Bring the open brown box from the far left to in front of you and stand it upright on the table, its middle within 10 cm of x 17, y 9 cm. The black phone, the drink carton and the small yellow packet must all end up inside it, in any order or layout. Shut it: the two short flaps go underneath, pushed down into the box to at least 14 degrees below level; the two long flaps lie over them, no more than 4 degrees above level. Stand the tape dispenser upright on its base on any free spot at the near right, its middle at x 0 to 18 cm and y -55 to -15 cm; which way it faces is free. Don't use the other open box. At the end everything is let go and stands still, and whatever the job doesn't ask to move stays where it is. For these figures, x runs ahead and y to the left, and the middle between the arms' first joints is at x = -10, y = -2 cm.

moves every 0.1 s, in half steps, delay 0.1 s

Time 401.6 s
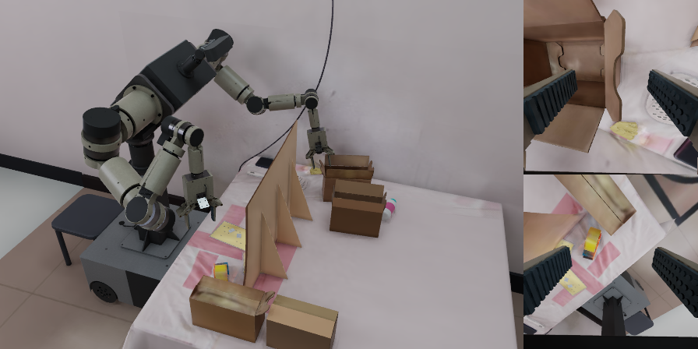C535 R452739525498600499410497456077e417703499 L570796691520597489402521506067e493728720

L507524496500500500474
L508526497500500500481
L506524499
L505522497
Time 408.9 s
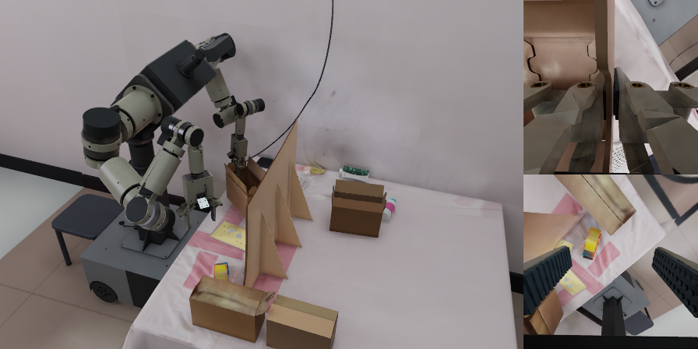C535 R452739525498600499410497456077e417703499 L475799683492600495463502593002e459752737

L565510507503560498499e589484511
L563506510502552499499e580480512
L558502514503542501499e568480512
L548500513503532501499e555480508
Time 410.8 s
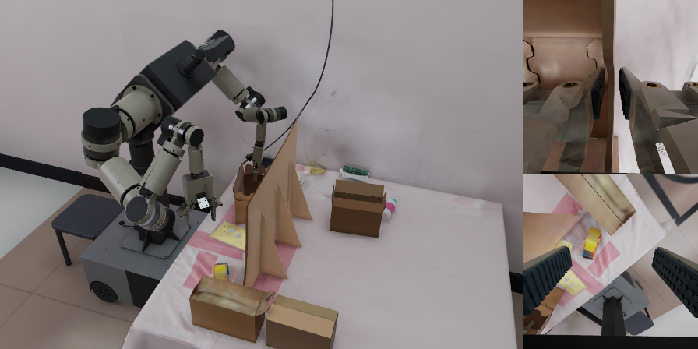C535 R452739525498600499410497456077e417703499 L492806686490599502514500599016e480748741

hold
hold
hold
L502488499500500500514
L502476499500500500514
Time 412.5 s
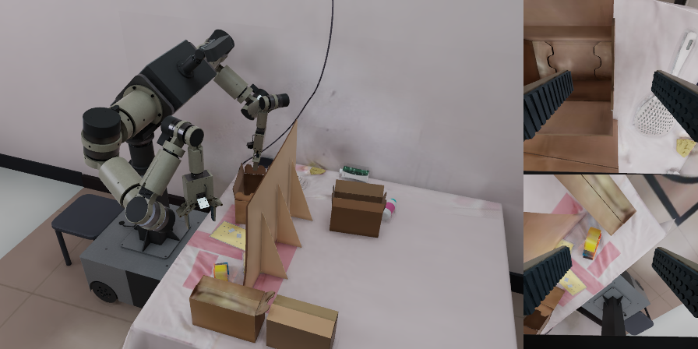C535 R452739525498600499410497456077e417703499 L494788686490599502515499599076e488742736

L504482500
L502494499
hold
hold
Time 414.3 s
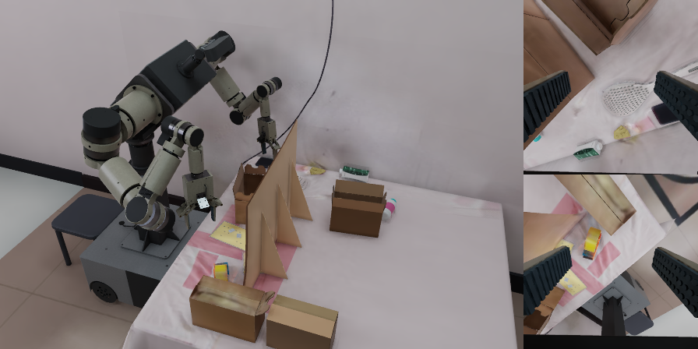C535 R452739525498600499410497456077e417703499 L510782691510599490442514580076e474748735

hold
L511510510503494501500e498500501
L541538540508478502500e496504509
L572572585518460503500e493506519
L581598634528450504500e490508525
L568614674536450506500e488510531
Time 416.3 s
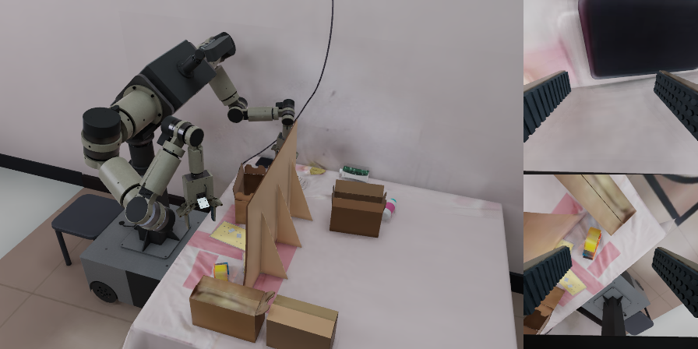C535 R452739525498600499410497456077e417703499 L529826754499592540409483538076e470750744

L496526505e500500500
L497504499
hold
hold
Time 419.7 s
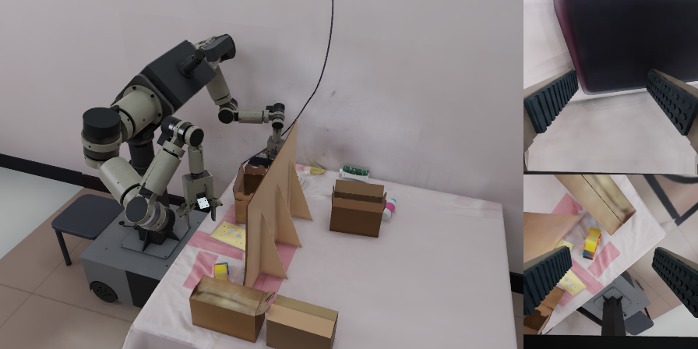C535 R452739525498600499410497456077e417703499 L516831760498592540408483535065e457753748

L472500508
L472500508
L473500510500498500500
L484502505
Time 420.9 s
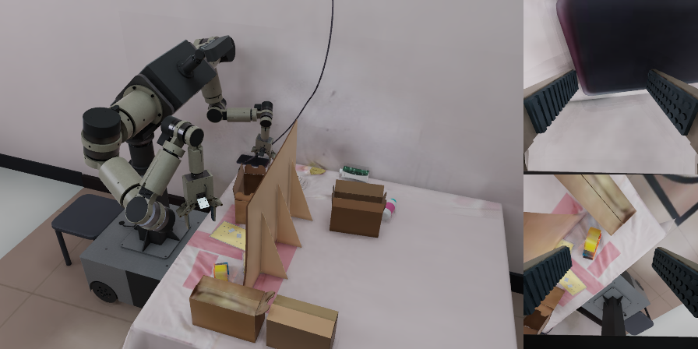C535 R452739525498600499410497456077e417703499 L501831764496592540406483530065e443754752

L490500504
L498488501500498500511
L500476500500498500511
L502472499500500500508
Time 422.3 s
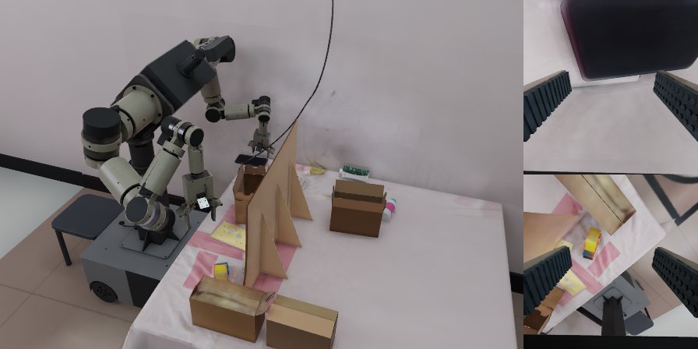C535 R452739525498600499410497456077e417703499 L496824764494590543410477536075e440754751

L401498470523558537500e449494478
L395486464525568541500e441490473
L401472462527572540500e436488473
L414464464527568535500e440484476
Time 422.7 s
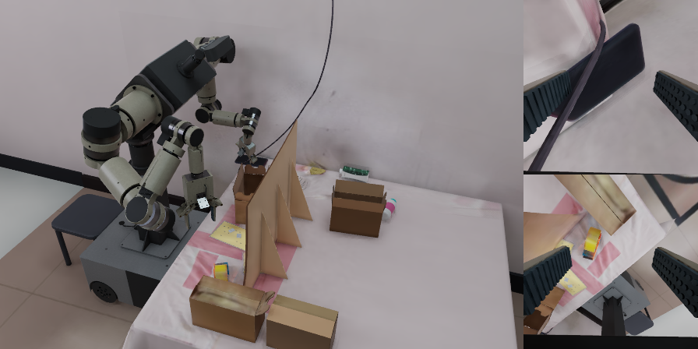C535 R452739525498600499410497456077e417703499 L474821757496577563448445565075e429752747

L433462464522558528500e448484481
L453466470517544520500e460486485
L474478481509526511500e476492491
L489492490502510503500e490496499
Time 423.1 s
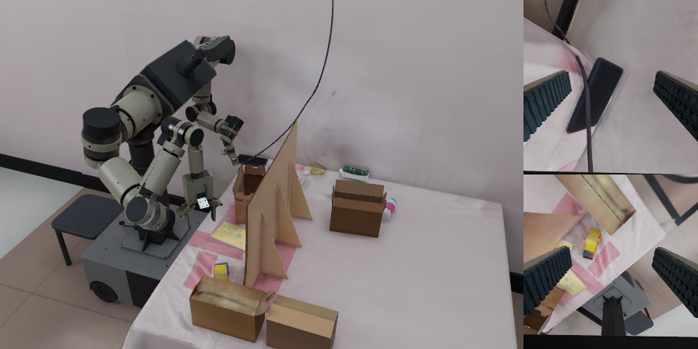C535 R452739525498600499410497456077e417703499 L464814752507569572479430569075e421750743

hold
hold
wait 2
L500504500501502502500e502500499
L500512496505508504500e505502497
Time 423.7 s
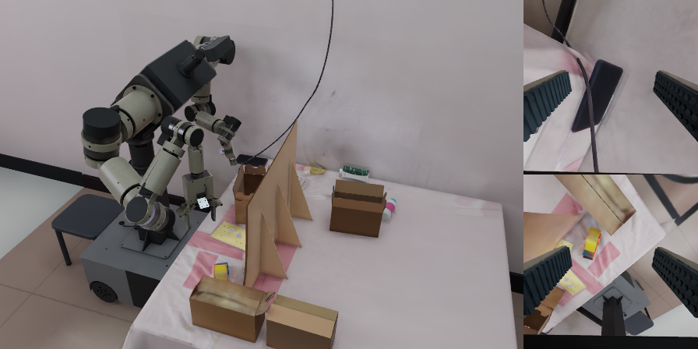C535 R452739525498600499410497456077e417703499 L463814751508568572482430569075e420749743

L498522489510518505500e508504495
L498528489513526506500e513506494
L499532494519530507500e515506493
L504532502523534507500e520506490
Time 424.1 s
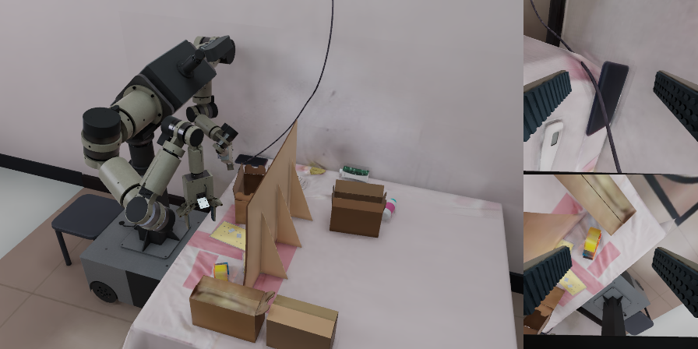C535 R452739525498600499410497456077e417703499 L463820749518561577498422562075e422750742

L511530510525536506500e521508492
L519524519528534504500e523508491
L526516526529532501500e521506489
L531510530525530499500e517506494
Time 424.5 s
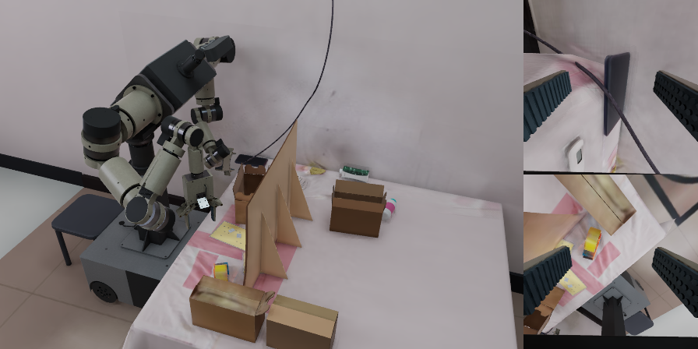C535 R452739525498600499410497456077e417703499 L466825754537546581514411544075e427752740

L531504530522524498500e517504497
L525500525520516497500e515504493
L517498513511510498500e508502495
L508498505e501500502
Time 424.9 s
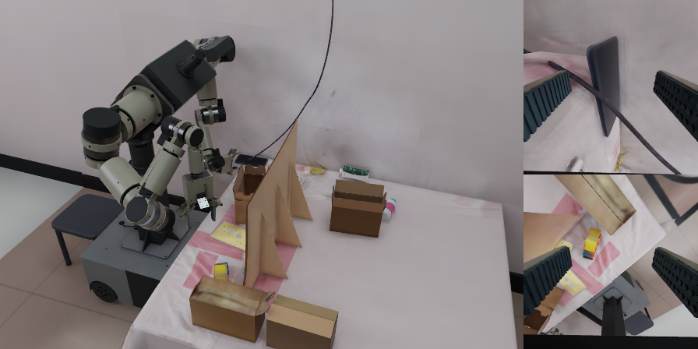C535 R452739525498600499410497456077e417703499 L471825758548535581518406530075e429752739

hold
hold
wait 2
L506504510
L512508519
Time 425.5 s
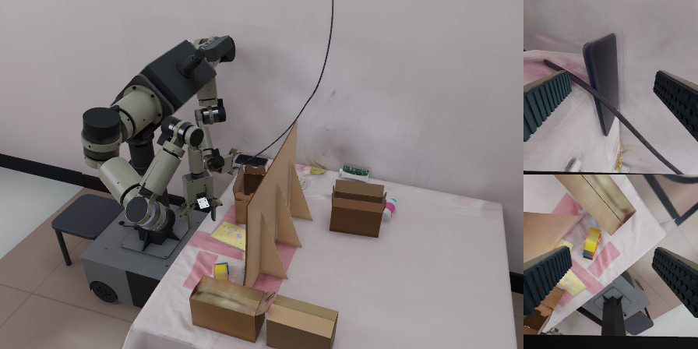C535 R452739525498600499410497456077e417703499 L472825759549534580518406529075e429753740

L514510522
L514510522
L514508522
L507504515
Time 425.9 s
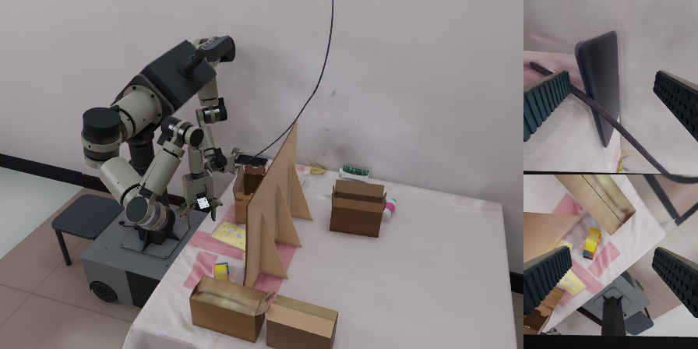C535 R452739525498600499410497456077e417703499 L475828764549534580518406529075e431754743

L507506515
L513510520
L515510524
L514508522
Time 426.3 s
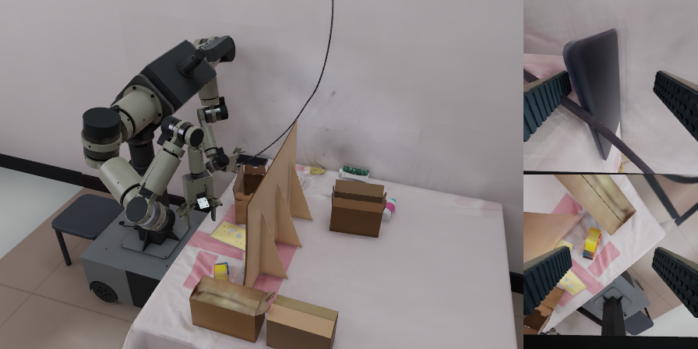C535 R452739525498600499410497456077e417703499 L477829768549534580518406529075e432754746

L512506519
L508504514
L504498507500500500485
L501490502500500500485
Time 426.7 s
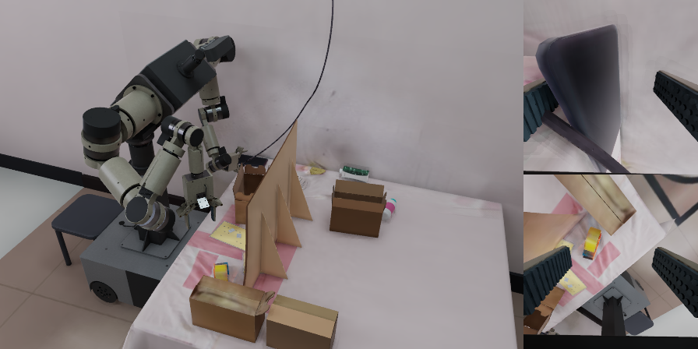C535 R452739525498600499410497456077e417703499 L479830771549534580518406529074e433755748

L498488501500500500474
L498488501500500500483
L500488500500500500474
L500488500500500500483
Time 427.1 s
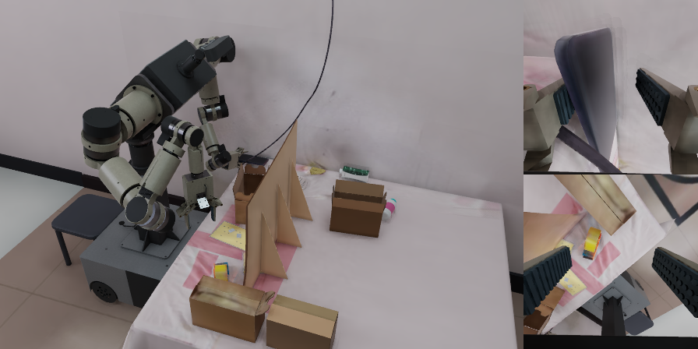C535 R452739525498600499410497456077e417703499 L479827771549534580518406529041e432755751

L500492500500500500460
L500498500500500500468
L500500500500500500481
L500500500500500500494
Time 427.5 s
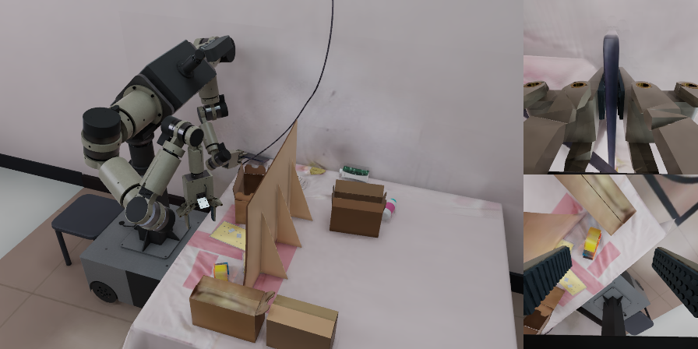C535 R452739525498600499410497456077e417703499 L479826771549534580518406529008e431755752

L500500500500500500494
L500500500500500500494
L500488500
L500476500
L498474501
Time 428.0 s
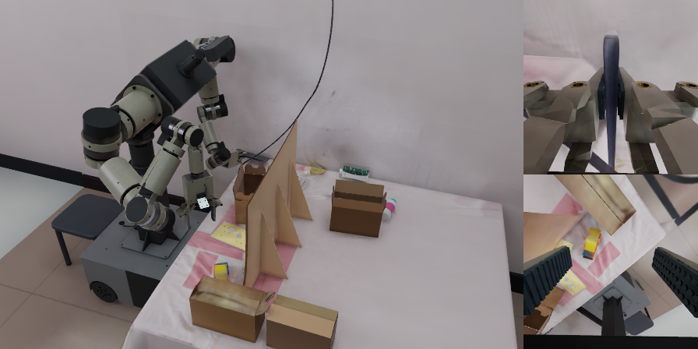C535 R452739525498600499410497456077e417703499 L479824771549534580518406529008e430754753

L498474501
L501482502
L501494502
hold
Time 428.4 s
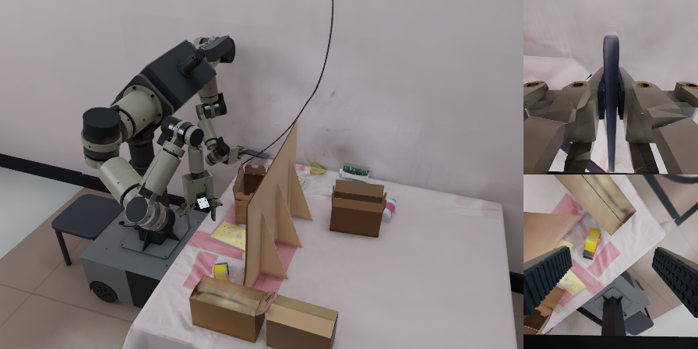C535 R452739525498600499410497456077e417703499 L479820771549534580518406529008e429754756

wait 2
L502500496e499500498
L508498486498502504493e499500498
L515496474495506508493e497500499
L523494462495510508493e496498498
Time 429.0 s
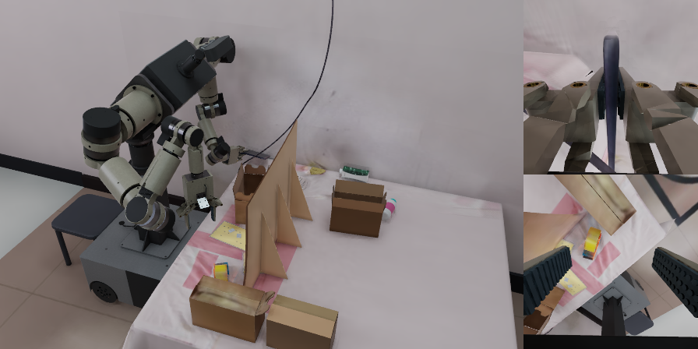C535 R452739525498600499410497456077e417703499 L481820768550537578521407530008e429754755

L532488452495512510493e496498493
L537480446493512511493e494498494
L542472443493514511493e494498494
L551462442493518511493e494498494
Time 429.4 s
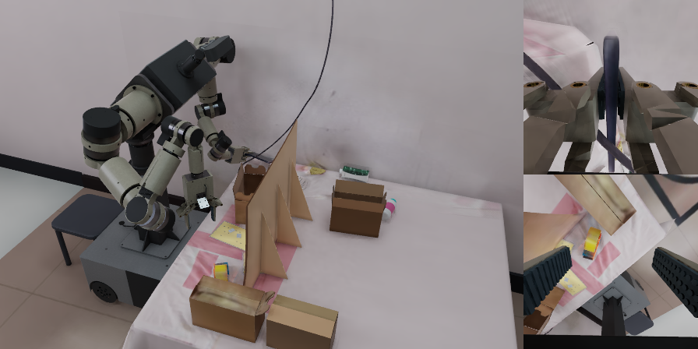C535 R452739525498600499410497456077e417703499 L488816758553544572531410531008e428754754

L557450444494520509493e492498495
L558438450497520507493e493498493
L559428459500518504493e494498490
L559420470501518502493e494496490
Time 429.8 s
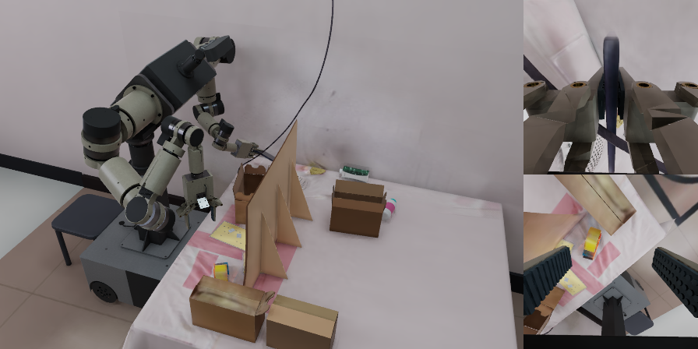C535 R452739525498600499410497456077e417703499 L501804747561549563542413528008e427753753

L558412480503518501493e493496493
L554406492506514499493e495498492
L549404503510512496493e496498490
L541406512510510496493e494498494
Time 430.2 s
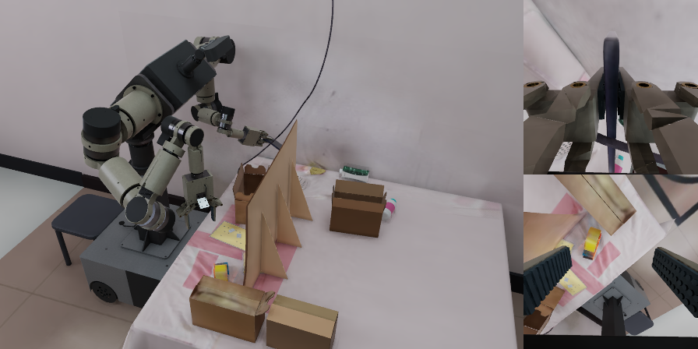C535 R452739525498600499410497456077e417703499 L514782743569546556545412517008e425752751

L532412518510508496493e494496494
L525420522511506495493e494498494
L518430524510504496493e495498496
L512444523508502497493e498498497
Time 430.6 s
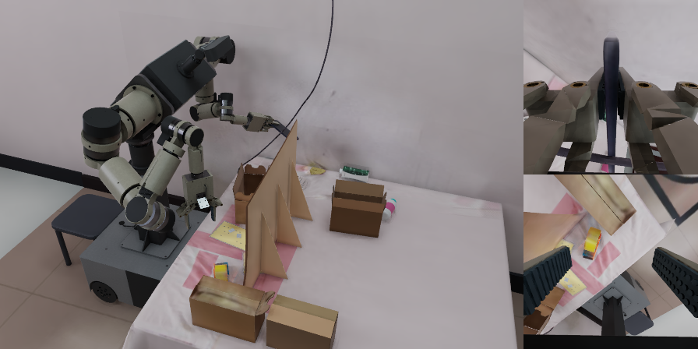C535 R452739525498600499410497456077e417703499 L520764748573540556543410507008e424752750

L509458518506502499493e498498497
L504476510e499500498
L500492504e500500500
hold
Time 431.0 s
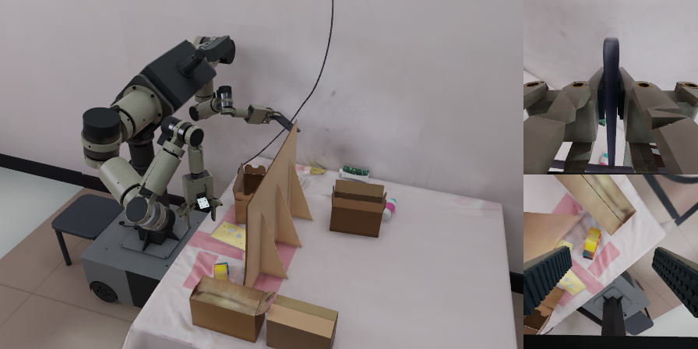C535 R452739525498600499410497456077e417703499 L521759750574538556543410505008e424752750

hold
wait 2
L500506493498500501493e504502495
L496522472492500510493e514502482
L492538441480504522493e528504462
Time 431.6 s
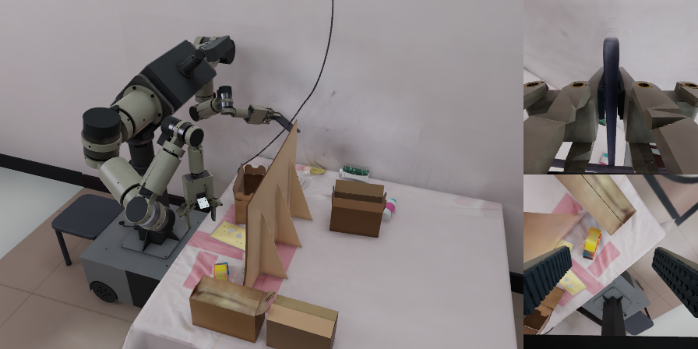C535 R452739525498600499410497456077e417703499 L521760749573540556545411506008e425752748

L489544410471508530493e539504450
L482542380467516534493e548500437
L473532350465526538493e552494432
L462516333463534539494e556488427
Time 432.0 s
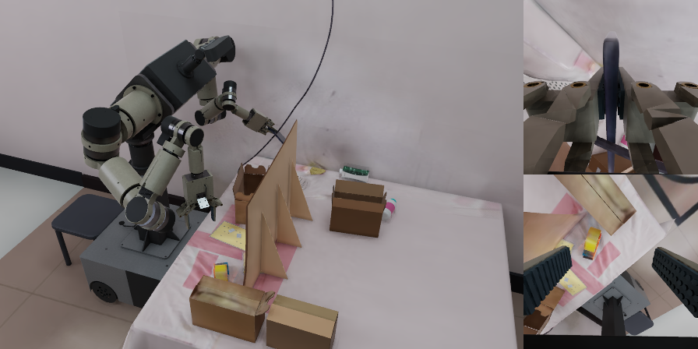C535 R452739525498600499410497456077e417703499 L515771722562571533570431518008e435751735

L454492326466544535494e553482427
L444472334472550531494e549478432
L438460355477550524494e544476438
L440458384481546519493e533478451
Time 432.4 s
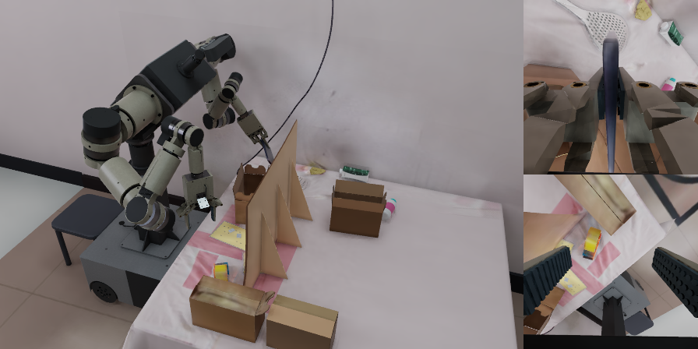C535 R452739525498600499410497456077e417703499 L503767687547588496588453502008e445748722

L452464419487538513493e525480464
L473476456493522504493e515488479
L492490484498508501493e505496492
L500498496
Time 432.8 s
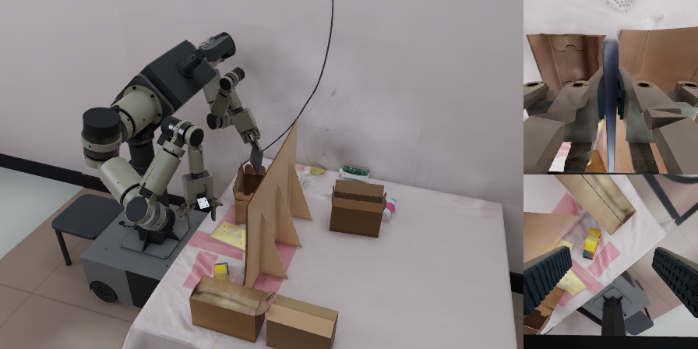C535 R452739525498600499410497456077e417703499 L496762676540590483590458488008e449745716

hold
hold
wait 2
L501504497e499502503
L505522492504500502493e501504506
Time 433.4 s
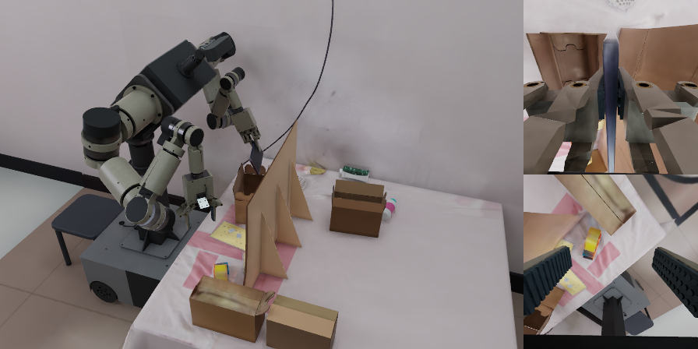C535 R452739525498600499410497456077e417703499 L496762676539590483590458488008e449745716

L508546486507502507493e506506510
L508568479509504511493e508508514
L506588480513502513493e511508517
L499602484513502518493e512510519
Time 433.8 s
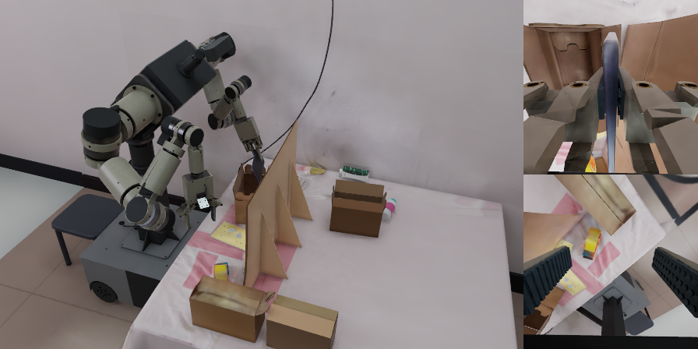C535 R452739525498600499410497456077e417703499 L498777671532594489593466484008e450747719

L491610489513500520493e512510519
L485614498511496521493e511510521
L480608505510494520493e510510520
L477592509509494518493e509508518
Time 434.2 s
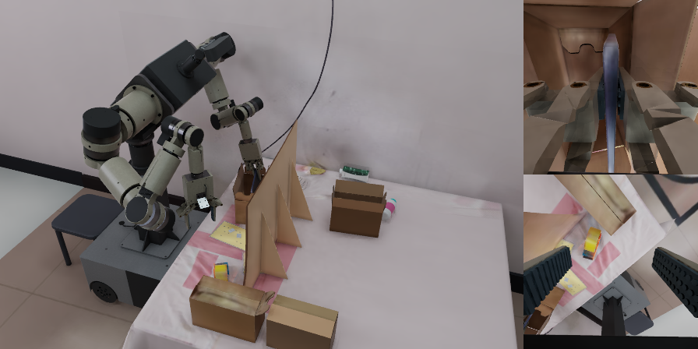C535 R452739525498600499410497456077e417703499 L495800670518598497597482484008e453748722

L480572510507494515493e506506513
L489542509503496508493e504504510
L496514505e501502506
hold
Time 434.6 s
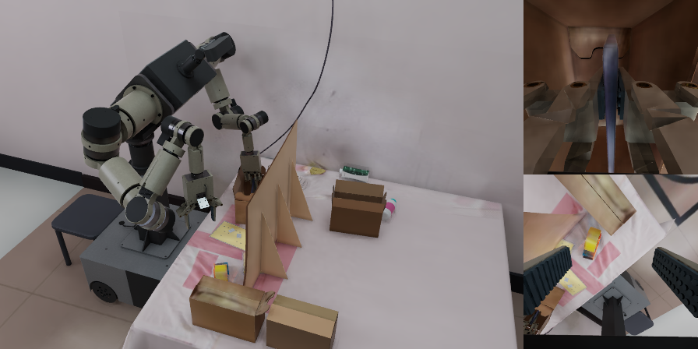C535 R452739525498600499410497456077e417703499 L492810671511599500598489486008e454749725

hold
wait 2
L499510498
L501520497
L503518498500502493493
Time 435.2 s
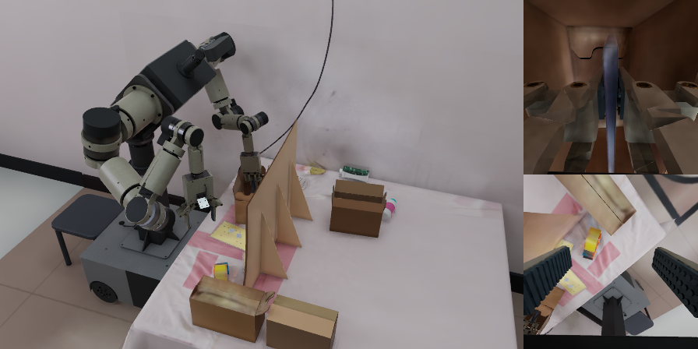C535 R452739525498600499410497456077e417703499 L492812671511599499598489486008e453749725

L509514499498502485493
L504508500498500489514
L498504501501500497511
L500500500500500500509
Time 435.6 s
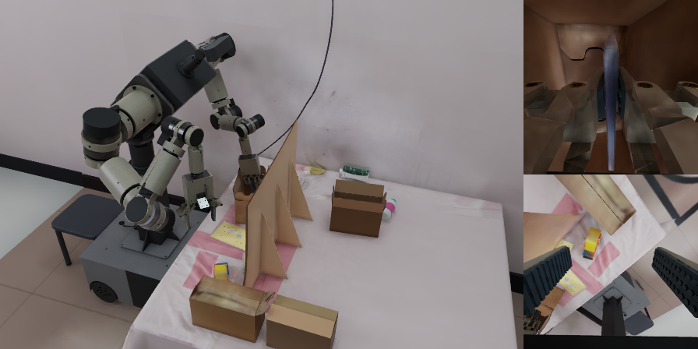C535 R452739525498600499410497456077e417703499 L493814671518598499597482485013e451750727

hold
hold
hold
L498488501
L496476500
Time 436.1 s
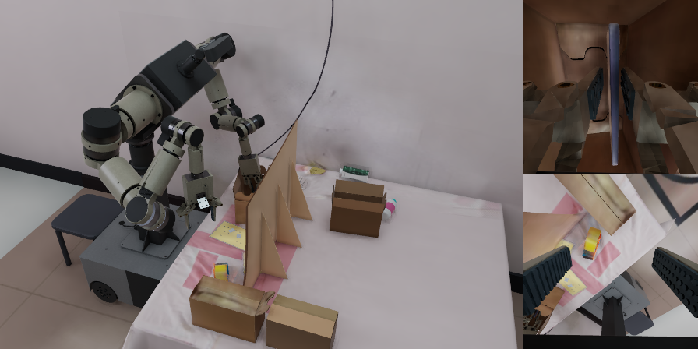C535 R452739525498600499410497456077e417703499 L493813671517598499597483485018e451750727

L496472498
L496472498e515498498
L497482499e514500500
L500484500
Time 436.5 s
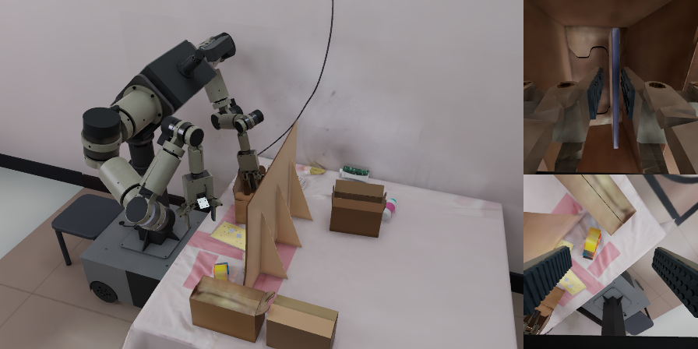C535 R452739525498600499410497456077e417703499 L492808671517598499597483485018e452750726

L497476499
L497472499
L496472500
L497482499
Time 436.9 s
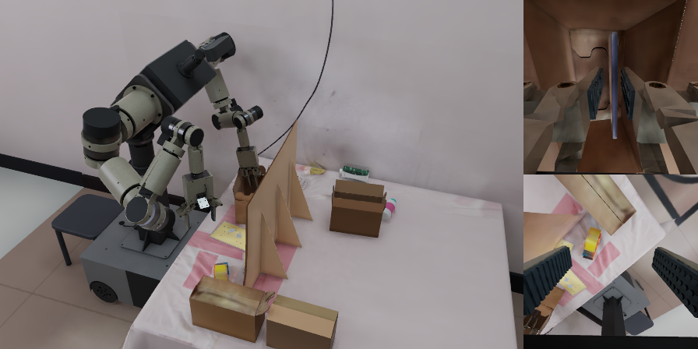C535 R452739525498600499410497456077e417703499 L491804671517598499597483485018e453750725

L498488489
L496486479
L496488482e519494488
L497482492500500500529e523496495
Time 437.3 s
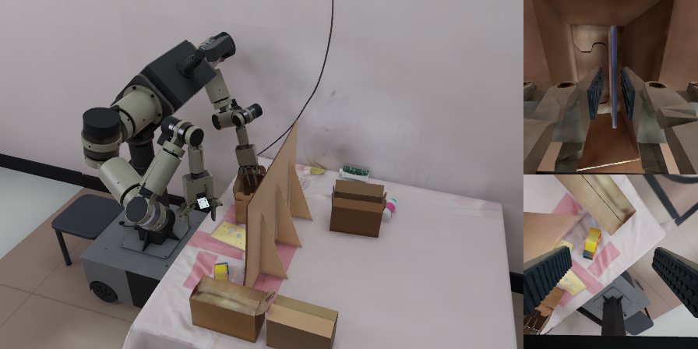C535 R452739525498600499410497456077e417703499 L490800668517598498597483485018e454748722

L503474501500500500529
L500472500500500500520
L499472498
L499482498
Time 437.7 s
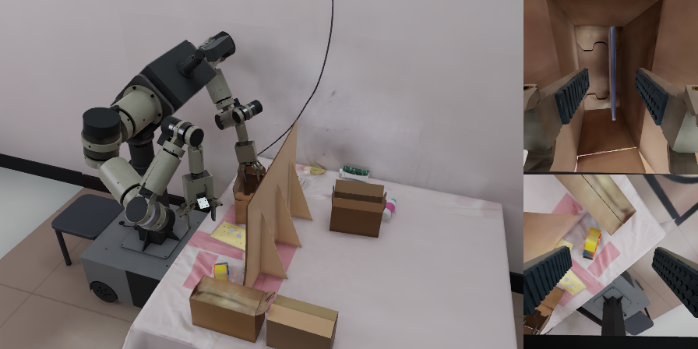C535 R452739525498600499410497456077e417703499 L490795668517599499597483485046e457747721

L499482498499500498529
L500474500500500500529
L499472498500500500521e524492492
L499472498500500500505e522492494
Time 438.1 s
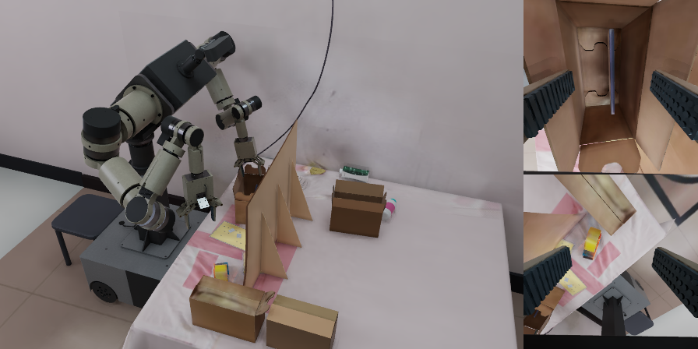C535 R452739525498600499410497456077e417703499 L489791668517599499597483485073e459746719

L503480501
L502492499
hold
hold
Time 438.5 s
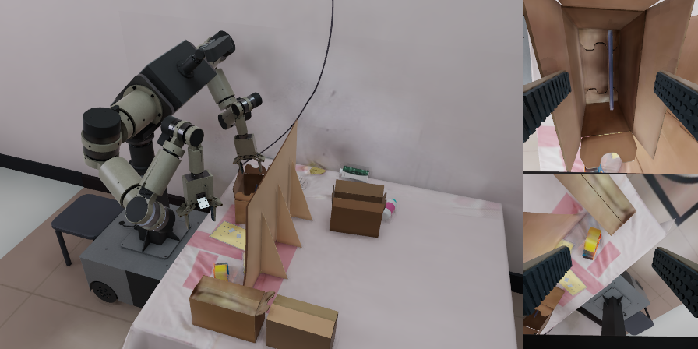C535 R452739525498600499410497456077e417703499 L489788668517598499597483485076e461745718

hold
L502510499500500500460
L502518499500500500460
L502524499500500500460
L503528498500500500471
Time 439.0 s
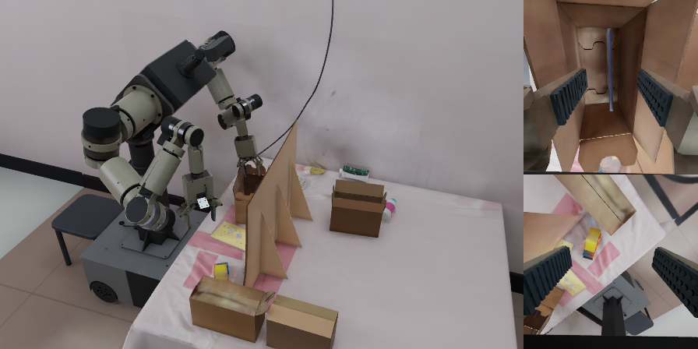C535 R452739525498600499410497456077e417703499 L490790668518598499597482485042e461746719

L500520500500498500486
L500520500500498500495
L503526498
L503528498e509504511
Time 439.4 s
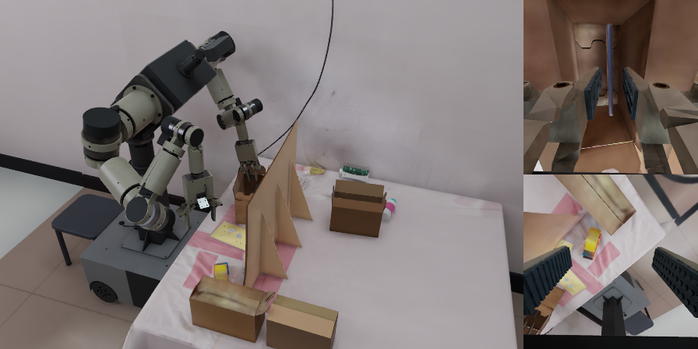C535 R452739525498600499410497456077e417703499 L491795667518598499597482486021e460747721

L502524499e512504511
L504524500
L503528498
L503528498
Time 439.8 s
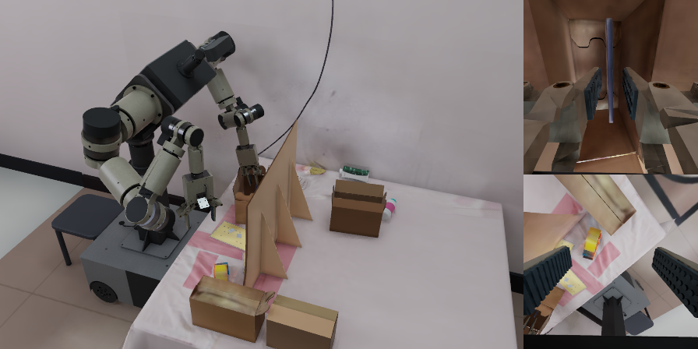C535 R452739525498600499410497456077e417703499 L491800667518598499597482486021e460748723

L504528500
L504528500
L502528499
L502528499
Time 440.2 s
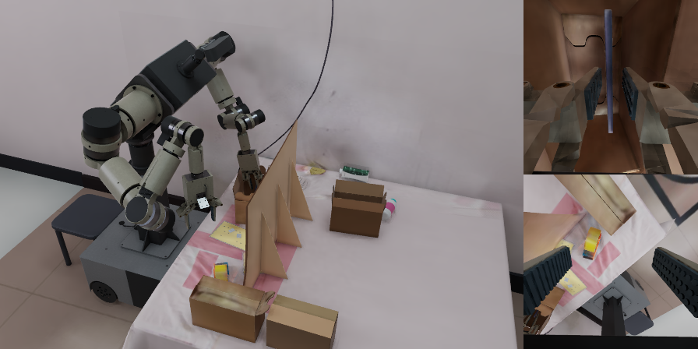C535 R452739525498600499410497456077e417703499 L492807666518598499597482486021e460749724

L503528498
L503528498
L502528499
L500516500
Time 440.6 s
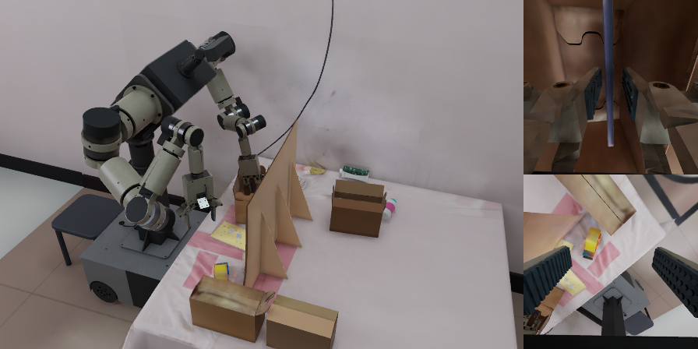C535 R452739525498600499410497456077e417703499 L493813665518598499597482486021e460749724

L488506503502500511500e517496497
L474504504504500521500e524492492
L479504504503500520500
L489490502501500509500
